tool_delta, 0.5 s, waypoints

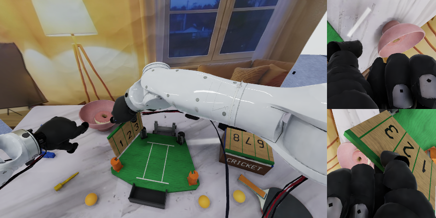R -140 420 376, 11 97 21, 86 1 -50, 4, tips -46 -122 187, -37 -133 191, -50 -116 104, -25 -109 113, -14 -106 107. L -303 424 300, 14 96 26, 11 -28 95, 31, tips -23 118 209, -10 147 209, -23 116 122, -2 109 119, 11 106 111. Camera 619, -1 69 72, 100 2 0

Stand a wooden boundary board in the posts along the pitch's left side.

R497498509499502501496t499500500i500500500 L500500500500500500502t500500500i500499500
